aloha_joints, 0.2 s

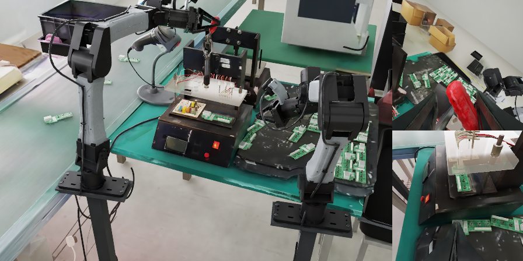R joints 8 73 40 -23 -52 -48, 260 -139 145, 24 83 -51, 96 -28 -1, 0. L joints -18 98 93 -12 55 -16, 403 34 367, 26 -95 -17, -80 -31 51, 44. Camera -876 -176 883, 80 17 -58, 21 -98 0
[-0.315, 1.714, 1.622, -0.218, 0.964, -0.280, 0.45, 0.146, 1.267, 0.700, -0.395, -0.899, -0.830, 0.00]

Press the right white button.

[-0.306, 1.752, 1.614, -0.225, 0.907, -0.301, 0.44, 0.150, 1.261, 0.703, -0.397, -0.895, -0.824, 0.00]
